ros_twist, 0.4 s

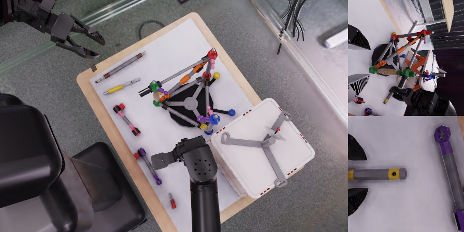R 377 -116 16, 1 0 -100, 23 97 0, 44. L 296 302 270, 56 -70 -45, -78 -62 0, 40. Camera 270 -193 1102, 13 21 -97, 85 -53 0

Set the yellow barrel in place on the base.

right_twist: {linear: {x: 0.002, y: 0.002, z: 0.002}, angular: {x: 0.01, y: -0.01, z: 0.01}}
right_gripper: {position: 0.000}
left_twist: {linear: {x: 0.000, y: 0.000, z: 0.000}, angular: {x: 0.00, y: 0.00, z: 0.00}}
left_gripper: {position: 0.041}
